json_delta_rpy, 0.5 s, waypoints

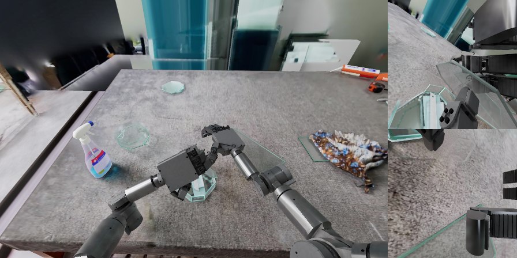R 600 -77 49, 10 36 -93, -99 15 -5, 123, tips -60 -29 152, -101 -167 146, -77 -188 143, -6 -91 65. L 470 -5 129, 65 -17 -74, 51 -62 60, 0, tips -59 100 108, -55 109 108, -23 105 99, -11 105 32. Base. Camera 58 1 696, 73 0 -69, 0 -100 -1

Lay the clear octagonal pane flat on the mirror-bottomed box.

{"right": {"position": {"x": -0.2, "y": 0.0, "z": -0.3}, "grip": 1.00, "thumb": {"thumb_x": 0.1, "thumb_y": -0.3, "thumb_z": -0.1}, "index": {"index_x": 0.2, "index_y": 0.2, "index_z": 0.0}, "middle": {"middle_x": 0.1, "middle_y": 0.1, "middle_z": 0.0}, "ring": {"ring_x": -0.1, "ring_y": 0.1, "ring_z": -0.4}}, "left": {"position": {"x": -0.3, "y": -0.1, "z": -5.0}, "thumb": {"thumb_x": 0.0, "thumb_y": -0.6, "thumb_z": 0.9}, "index": {"index_x": -0.2, "index_y": 0.6, "index_z": 0.5}, "middle": {"middle_x": 0.1, "middle_y": -0.3, "middle_z": -0.3}, "ring": {"ring_x": 0.1, "ring_y": 0.0, "ring_z": 0.2}}}
